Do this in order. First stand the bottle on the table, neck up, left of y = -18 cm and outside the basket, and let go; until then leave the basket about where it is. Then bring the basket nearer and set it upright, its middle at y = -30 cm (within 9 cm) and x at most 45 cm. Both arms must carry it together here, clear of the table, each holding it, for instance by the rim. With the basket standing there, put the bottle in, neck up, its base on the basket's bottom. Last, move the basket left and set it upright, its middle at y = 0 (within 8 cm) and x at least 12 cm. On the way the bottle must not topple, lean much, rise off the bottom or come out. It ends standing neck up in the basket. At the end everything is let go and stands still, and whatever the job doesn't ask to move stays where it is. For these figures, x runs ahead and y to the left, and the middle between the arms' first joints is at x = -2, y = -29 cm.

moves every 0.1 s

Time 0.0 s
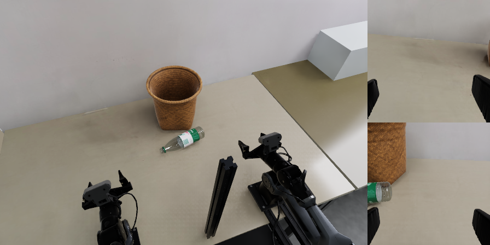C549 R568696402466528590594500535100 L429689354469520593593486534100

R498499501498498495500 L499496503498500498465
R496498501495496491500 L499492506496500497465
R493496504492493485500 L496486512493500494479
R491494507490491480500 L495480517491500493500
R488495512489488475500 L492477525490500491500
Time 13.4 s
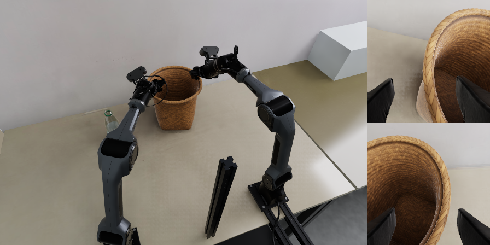C549 R519670473463572559592519534065 L460673451490567574586468540065

R512520535494503499500
R506514517495501499500
R502509505497499499500
R500506497497499499500
R500504496498499499500
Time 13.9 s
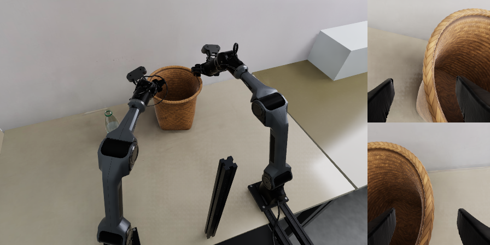C549 R521674480464573558593521531065 L460673451490567574586468540065

R500504496
R500504496
R500504496
R500503497
R500502497
R500502498
hold
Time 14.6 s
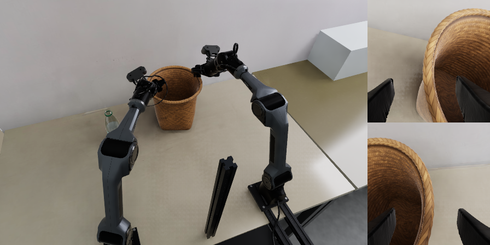C549 R521675479465574557593520531065 L460673451490567574586468540065

hold
hold
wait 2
R497505505 L500505506
R493511510 L500511513
R490516514 L499515519
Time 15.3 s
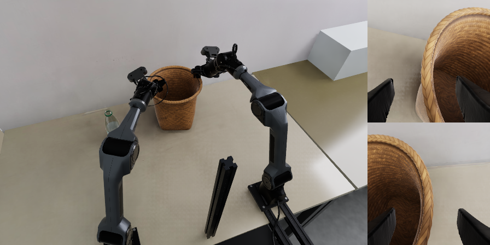C549 R521677480465576556593520531065 L461675453490567574586469540065

R488520518 L498517521
R489516518502499501500 L499514520
R489512517 L498511518
R491507514 L498506515
R492503511 L499502512
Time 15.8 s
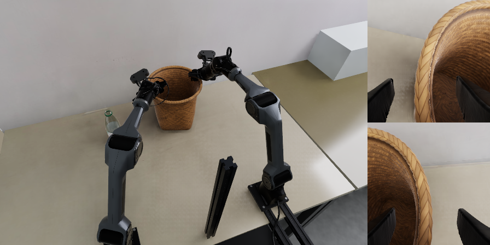C549 R518685485465576554593520531065 L461682460489568573586470541065

R494500508503500501460 L499499508502501499460
R495498506503500501460 L499498505502501499460
R496497506502500501460 L499497503502501499460
R497497505502500501478 L499497503502501498477
R498498505502500501489 L499497502501501499490
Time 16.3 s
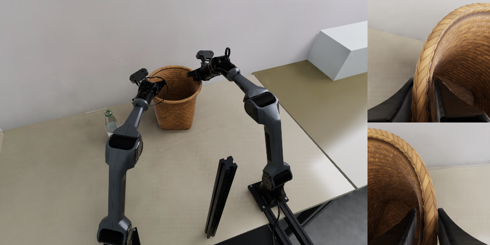C549 R516685485464576555592521532021 L460683461490567573585468541018

R500499506502501500489 L501498502501502500492
R501499506502501500489 L501498501501502501492
R501499505 L501498501501502501492
R502495504 L502495500
R502492504 L502491500
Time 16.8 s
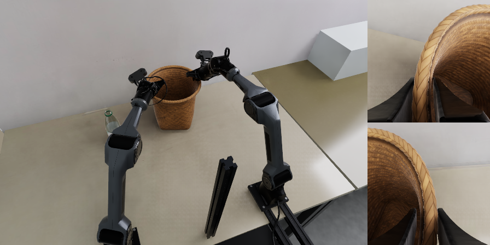C549 R515685485464575555592521532020 L459683461490567574585467541018

R502487503 L502486499
R503482503 L503481498
R504480502 L503479497
R504479501 L504478497
R504484501 L504483497
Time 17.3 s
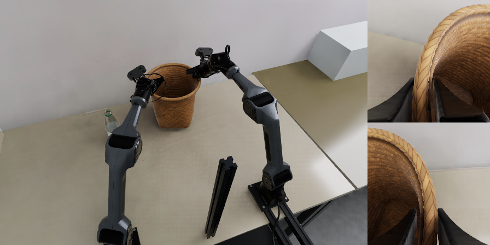C549 R515681486464576554592521532020 L459679462490567573585467542018

R504489502 L504487497
R504491502 L504490497
R504492502 L504491498
R504492502 L504491498
R504492502 L504490498
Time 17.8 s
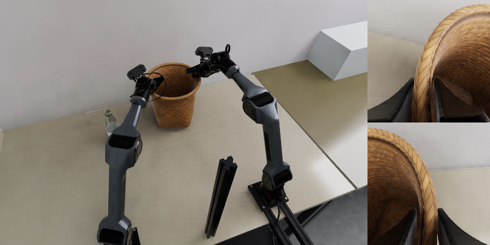C549 R515681486464576554592521532020 L459678462490567573585467542018

R504492502 L504491498
R504494502 L504492498
R503495502 L504494498
R503496502 L504495498
R503497502 L504496498
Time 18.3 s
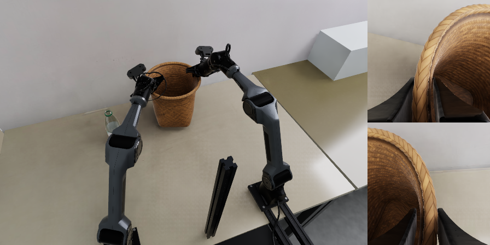C549 R515680486464576555592521532020 L459678462490567573585467541018

R503497502 L503496498
R502498501 L503497498
R502499502 L502497499
R501500502 L502498499
R501501502 L502499499
L502499499
R501500502
hold
R501500502 L502499499
R501501502
L502499499
L502499499
hold
R500498497500500500504 L501496495500501501504
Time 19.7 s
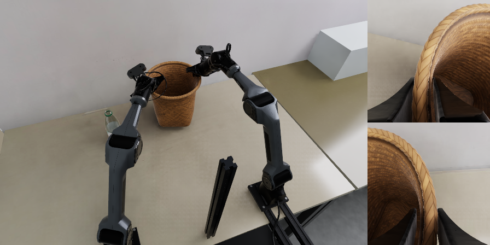C549 R515679485464575555592521532020 L459677461490567574585467541018

R499495492 L500493490
R499493486 L499491483
R498492481 L498490480
R497493475 L497490475
R496494471 L496491471
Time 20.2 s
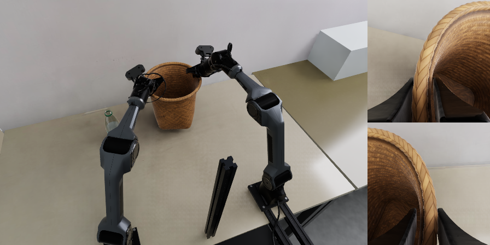C549 R515675477464576554592520533020 L459673453491568573585467541018

R494495463 L494492464
R493496458 L492493458
R491498451 L491494451501500501500
R491500447 L491496447
R492503448500501501500 L491500448
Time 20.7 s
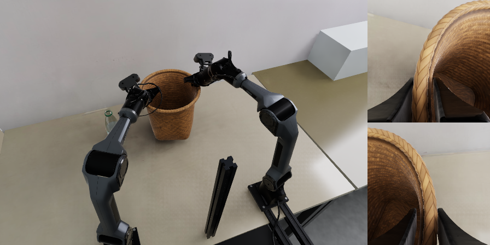C549 R512671456464575555592520533020 L456670432491568572585468541018

R492506451 L492502452
R494511459 L493507460
R495515466 L494511467
R497523478 L496519479
R498529486 L498526487
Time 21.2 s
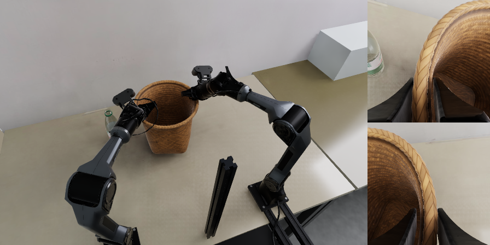C549 R509675440463575555592521534020 L453673416490568573586469541018

R500531495 L499528496
R501531499 L500527500
R502525501 L501521502
R502521502 L501517503
R503515503 L501512504
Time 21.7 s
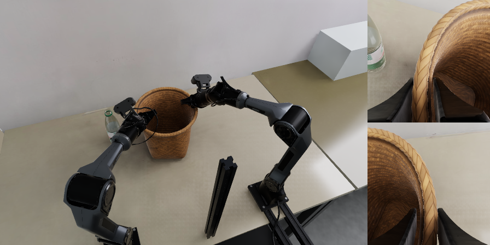C549 R508682439462574556592521534020 L453680414489567573586469541018

R503512503498502499500 L501509504
R504511503497502499522 L502508504500500499524
R504511502497502499522 L502507503500500499524
R502512499496501498513 L498508504500497497515
R498514492495500498500 L492511504499493494500
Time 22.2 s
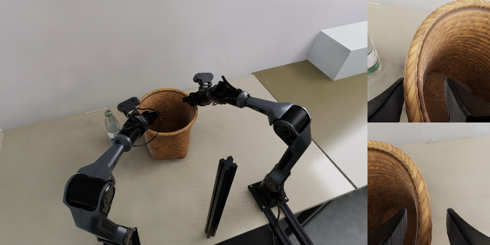C549 R510682442463572559592521533041 L456679414492565575590472533041

R497513491495500498500 L492512503499493494500
R498510492496500498500 L493512502498493495500
R499508493497500498500 L495510501498495496500
R501506495 L497506501499496497500
R501504497 L498503500
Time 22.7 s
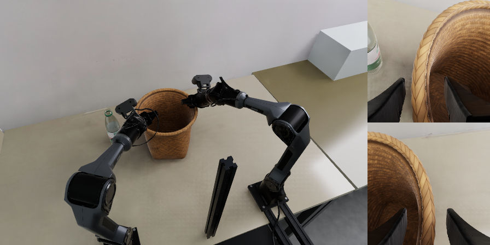C549 R510684441464574557592520532041 L454682415491567574587468539041

R501503499
hold
hold
hold
R502493497500500500523 L501489495500501501523
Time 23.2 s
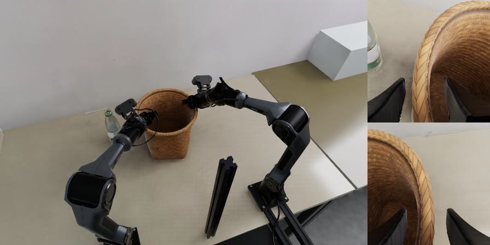C549 R510685440465575556593520532047 L454682415491567574586468540047

R504485495500500500523 L502478490500501500523
R507475493500500501512 L493470492501500503512
R508464492 L484464495502500505500
R514462494503499502500 L467471501503499511500
R521466496503499502500 L452479506503499516500
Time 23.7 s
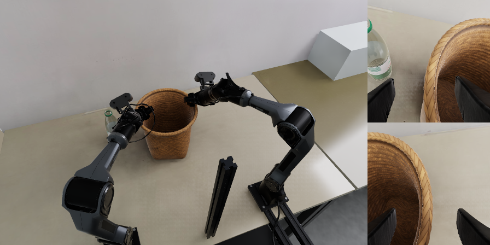C549 R513678437465576555593521531064 L447674414486565575588474539064

R530473498 L441493509501499519500
R536478499502499500500 L437502513499500521500
R534484498 L448509513498502518500
R530488498 L458513512497503515500
R519491499 L477508507498503509500
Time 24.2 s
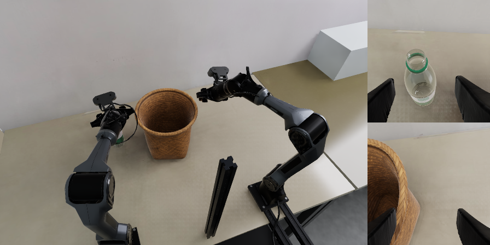C549 R525672436464576555593521532064 L425676419471561574592496540064

R510493500 L490503503500502505500
R505494500
R504494500
R503494500 L501498500
R503494501 L501498500
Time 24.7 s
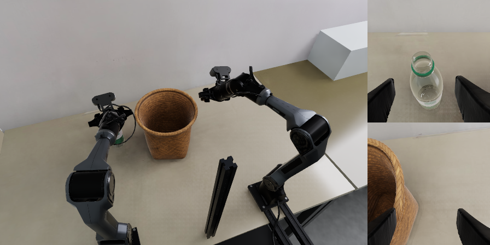C549 R526671436464576555592520532064 L424677419470560574593500538064

R503495501 L501498500
R502496501 L501498500
R500498500 L501498500
hold
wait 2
L496504507
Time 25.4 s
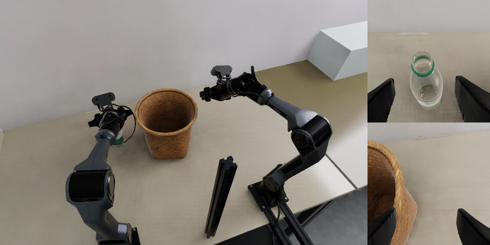C549 R527670436464575556592520532064 L424677420470560574592499538064

L492509513
L488515520
L485518523
L486516522
L488513520
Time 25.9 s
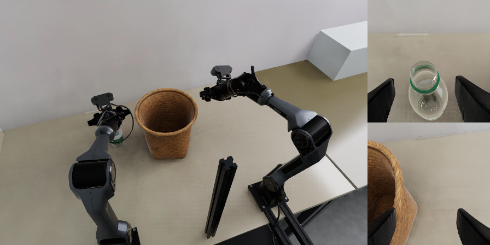C549 R527670436464575556592520532064 L420683426470560574593499538064

L491509515
L493506512
L495504508500500500460
L497502505500500500460
L498500503500500500472
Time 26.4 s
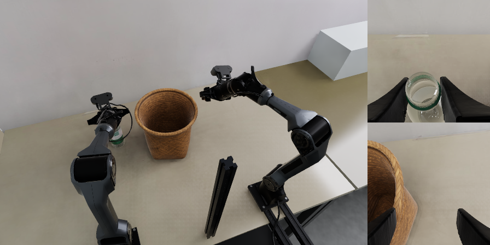C549 R527670436464575556592520532064 L418686429470560574593499538032

L498500502500500500490
L498500502500500500491
L498500502500499500491
L499497502
L499493501
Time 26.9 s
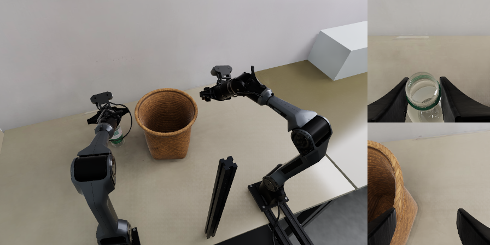C549 R527670436464575556592520532064 L418685430470560575593499538031

L500485500
L499480498
L499477496
L500476495
L500481495
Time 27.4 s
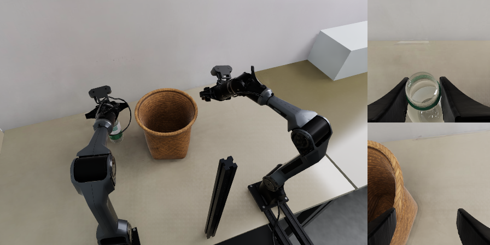C549 R527670436464575556592520532064 L418678431470560574593500537031

L500488495
L500494495
L500495496
L500495496
L500495496
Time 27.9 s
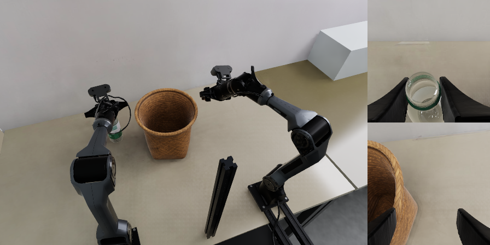C549 R527670436464575556592520532064 L417677431470561574593500538031

L500496497
L500497498
L500498499
hold
hold
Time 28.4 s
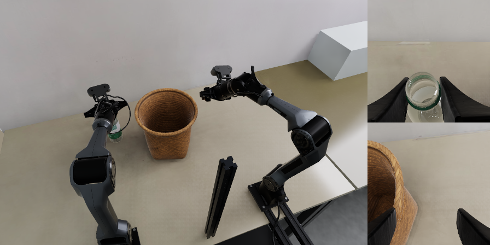C549 R527670436464575556592520532064 L417676430470560574592500538031

hold
L502487500502501501490
L503475500504502501490
L505457499506503502490
L507446498508503503490
L510435496510504504490
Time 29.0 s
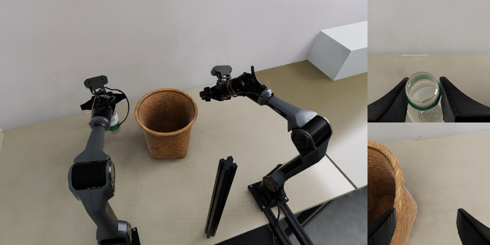C549 R527670436464575556592520532064 L418661430470554579593499536031

L512428495511505504490
L517424494512507504490
L521423492513508504490
L527426491513509503490
L532429491512511503490
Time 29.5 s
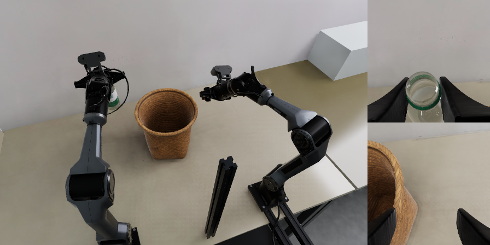C549 R527670436464575556592520532064 L426628427476536590596498527031

L538441492510512502490
L542452493508513502490
L547469496506515501490
L550481499503516500490
L555496502500517500490
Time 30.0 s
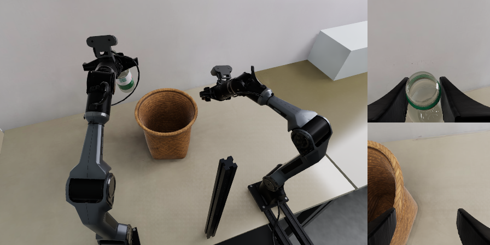C549 R527670436464575556592520532064 L444611424494525597600497507031

L558507503498517500490
L557524506495516500490
L556536508492516500490
L551555511489514501490
L548565512488514502490
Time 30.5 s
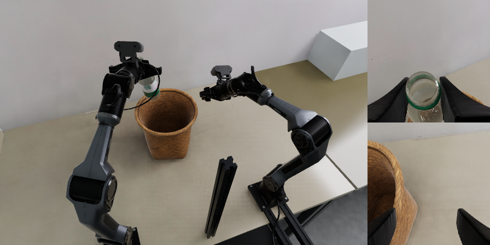C549 R527670436464575556592520532064 L466620424515533593599497485031

L541577513487512503490
L536583513486511504490
L530585512486509504490
L526586510487508505490
L521582508489506505490
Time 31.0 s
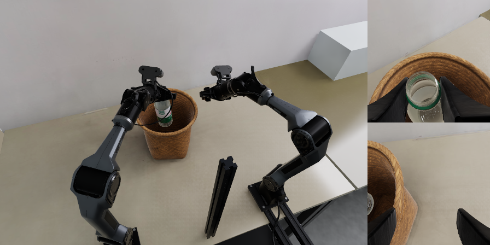C549 R527670436464575556592520532064 L478653426525552581596498472031

L517579506490506504490
L512568505493504503490
L509559504495503503490
L507544504
L505534504
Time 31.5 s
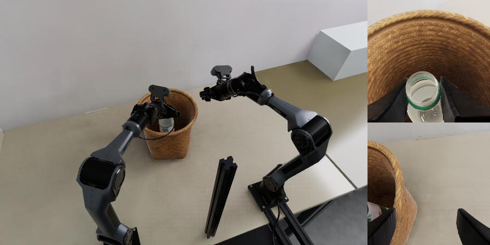C549 R527670436464575556592520532064 L482676426526561575595500468031

L503522503
L502514503
L502510503
L502508503
L502509502
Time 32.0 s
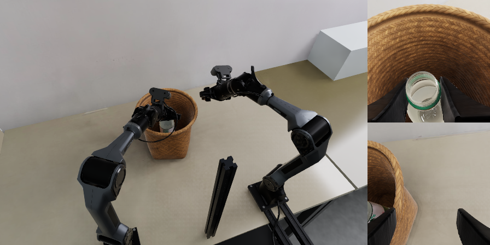C549 R527670436464575556592520532064 L482678427526560575595499468031

L502509502
L501508501
L501505501
L500502501
hold
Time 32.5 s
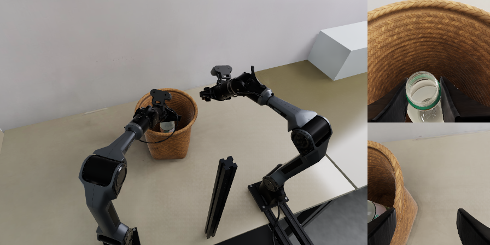C549 R527670436464575556592520532064 L482680427526561575595500468031

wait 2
L500503500
L500507500
L500508500
L500508500
L500505500
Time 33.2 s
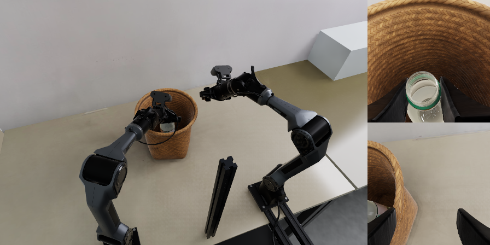C549 R527670436464575556592520532064 L482683427526561575595500467031

L500502500
L500501500500500500514
L500501500500500500511
L500501499500500500507
hold
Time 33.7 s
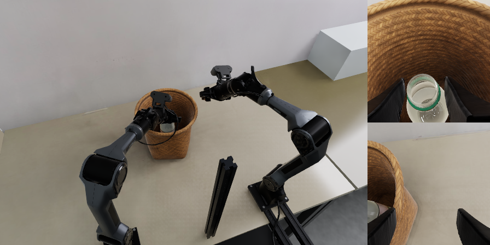C549 R527670436464575556592520532064 L482683427526560575595500467042

hold
hold
R498501500 L499491495500500500523
R495502500500500501500 L497481491500500500523
R492503501501500502500 L491472484498496498512
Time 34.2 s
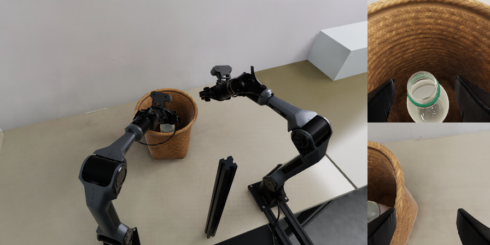C549 R526670436463574556592521532064 L482682426526561575595499468064

R490504501501500503500 L485465479497493496500
R488506501501500503500 L476466476495485493500
R486507501501500503500 L469471474492480491500
R485508501501500503500 L463478474491474490500
R484510502500499504500 L460482473491471491500
